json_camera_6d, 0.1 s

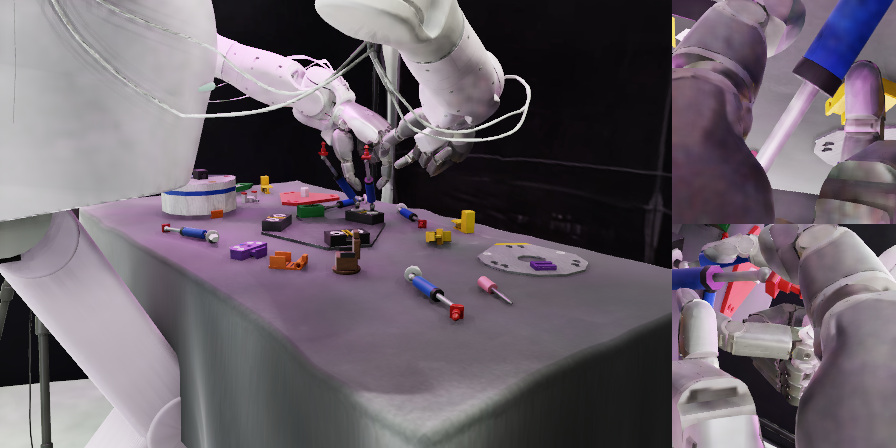R 98 -112 1026, -74 49 47, -65 -33 -68, 34, tips -52 -75 197, -49 -117 196, -27 -78 95, -8 -80 90, 11 -87 79. L 64 -75 1151, 8 99 8, 99 -6 -16, 29, tips -50 76 193, -49 114 193, -30 81 94, -8 84 90, 10 90 79. Camera 267, 0 -98 -22
{"right": {"position": [0.098, -0.112, 1.026], "rotation": [0.177, 0.809, -0.561, -0.653, -0.330, -0.682], "gripper": 0.034, "thumb": [-0.052, -0.075, 0.197], "index": [-0.049, -0.117, 0.196], "middle": [-0.027, -0.078, 0.095], "ring": [-0.008, -0.080, 0.090], "little": [0.011, -0.087, 0.079]}, "left": {"position": [0.064, -0.075, 1.151], "rotation": [0.153, -0.091, 0.984, 0.985, -0.064, -0.159], "gripper": 0.029, "thumb": [-0.050, 0.076, 0.193], "index": [-0.049, 0.114, 0.193], "middle": [-0.030, 0.081, 0.094], "ring": [-0.008, 0.084, 0.090], "little": [0.010, 0.090, 0.079]}}

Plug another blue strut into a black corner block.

{"right": {"position": [0.098, -0.112, 1.026], "rotation": [0.178, 0.808, -0.562, -0.654, -0.329, -0.681], "gripper": 0.038, "thumb": [-0.052, -0.075, 0.197], "index": [-0.049, -0.117, 0.196], "middle": [-0.027, -0.078, 0.095], "ring": [-0.008, -0.080, 0.090], "little": [0.011, -0.087, 0.079]}, "left": {"position": [0.072, -0.088, 1.158], "rotation": [0.172, -0.126, 0.977, 0.981, -0.073, -0.182], "gripper": 0.032, "thumb": [-0.050, 0.076, 0.193], "index": [-0.049, 0.114, 0.193], "middle": [-0.030, 0.081, 0.094], "ring": [-0.008, 0.084, 0.090], "little": [0.010, 0.090, 0.079]}}
